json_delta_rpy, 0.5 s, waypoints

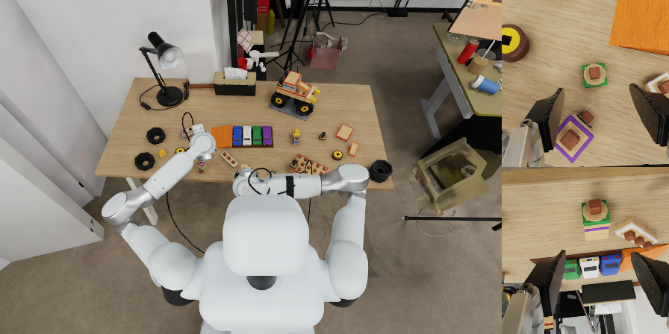R 519 63 88, 70 7 -71, 1 99 10, 59. L 622 253 85, 48 14 -87, 29 -96 1, 56. Camera -171 20 1177, 55 2 -84, 2 -100 -1

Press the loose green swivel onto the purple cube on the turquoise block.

{"right": {"position": {"x": 6.8, "y": 9.1, "z": 1.2}, "rotation": {"roll": -6.0, "pitch": -0.7, "yaw": 2.4}, "grip": 0.57}, "left": {"position": {"x": -1.3, "y": -0.1, "z": -0.8}, "rotation": {"roll": 0.1, "pitch": 0.0, "yaw": 0.0}}}
